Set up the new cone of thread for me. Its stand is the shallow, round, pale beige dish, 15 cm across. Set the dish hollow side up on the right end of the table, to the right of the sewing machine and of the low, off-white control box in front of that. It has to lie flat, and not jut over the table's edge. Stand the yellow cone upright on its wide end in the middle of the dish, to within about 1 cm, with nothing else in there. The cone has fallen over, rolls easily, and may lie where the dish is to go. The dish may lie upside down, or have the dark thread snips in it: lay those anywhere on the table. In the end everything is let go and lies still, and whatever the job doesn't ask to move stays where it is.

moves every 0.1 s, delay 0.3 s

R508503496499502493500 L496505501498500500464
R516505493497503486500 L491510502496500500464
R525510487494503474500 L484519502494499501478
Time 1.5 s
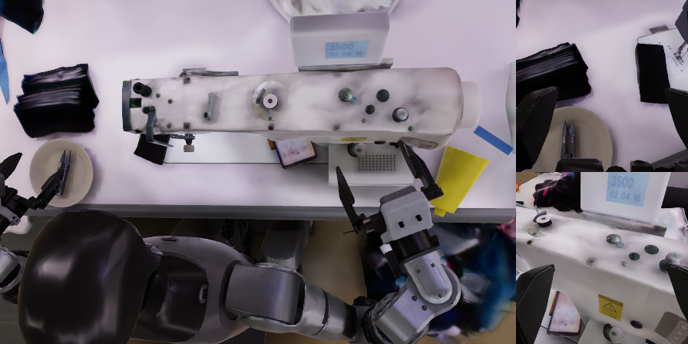C599 R515646255464527589593503537082e517660189 L376670253529557577594497466082e380669191

R529512483491503467500 L479524503492498503500
R531517481488501462500 L477528500490497504500e496489490
R532519480486499461500e489478473 L477529497489496505500e495487490
R531523479484496460500e488478475 L481528492488497505500
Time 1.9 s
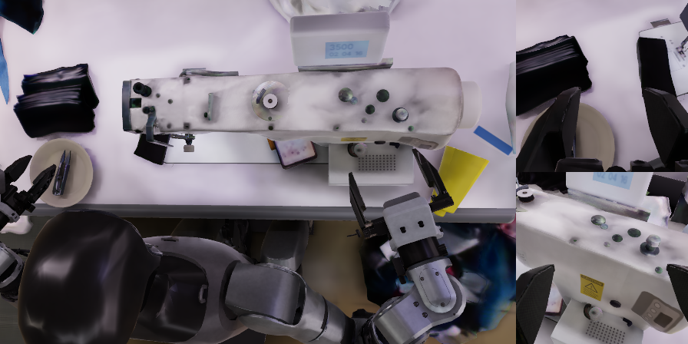C599 R523650251476541588593483534082e516657183 L373675254530561573594494467047e380668190

R530525480483494461500 L482526490487497507500
R529527482484492461500 L481526485485498508500
R529529482482491461500 L479525483485498508500
R528531483482488462500e491492490 L479524481484499508500
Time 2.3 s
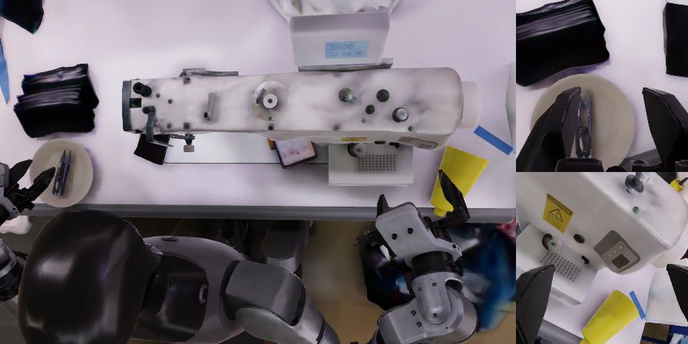C599 R534657243498563578576450542082e512651174 L366686251523573564596494472047e378665188

R526531485482485463500e494492493 L479523480484499508500
R522530489482480465500 L482518482486499507500
R521529491483478467500 L486513486489499505500
R519528492482475469500 L491506492494499504500
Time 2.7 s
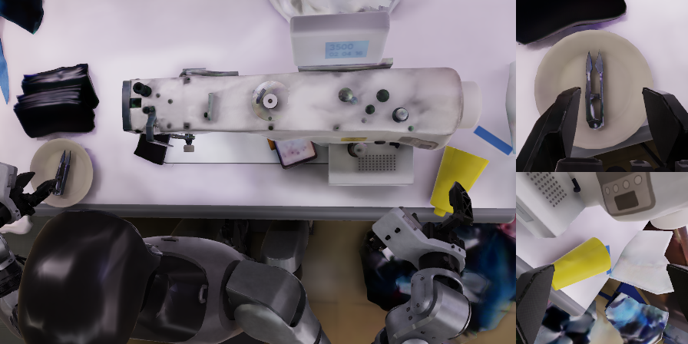C599 R544668238520573565542433561082e509649171 L360695245517586548597495474047e377661187

R517527493481474471500 L494501497497500503500
R516525494481472473500 L496498499
R515523496482470475500 L496498499
R513523496482469476500 L496498499
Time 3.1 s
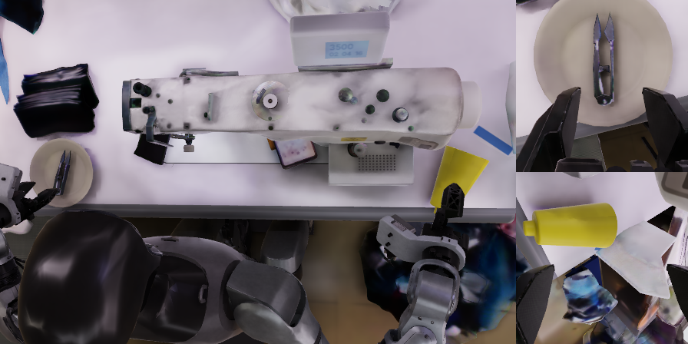C599 R550678236531575558496440580082e510648172 L357699241514591540597496475047e375659187

R512522497481468477500 L496498500
R511520499482467479500 L497498500
R510520499482467480500 L498498500
R506519500483466482500
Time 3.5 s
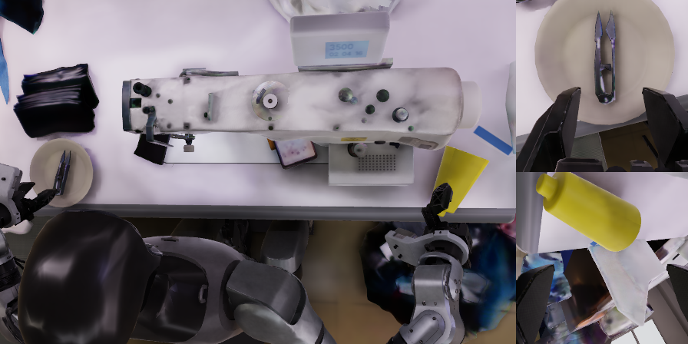C599 R554686236532577555451464579082e514647174 L357699241513591539597496475047e375659187

R503517501483465482500
R502513501486471486500
R501509502490476489500e510476508
R501504501495487494500e506481505
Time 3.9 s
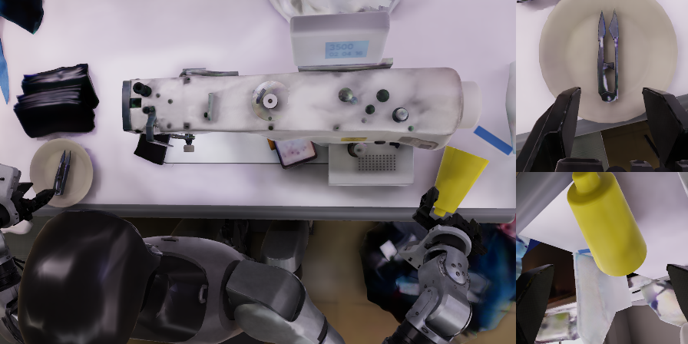C599 R555694237527581551417492556082e518643178 L356698241512591539597497476047e375659187

R501500502499494497500
R501498503
R502497502
R502496502
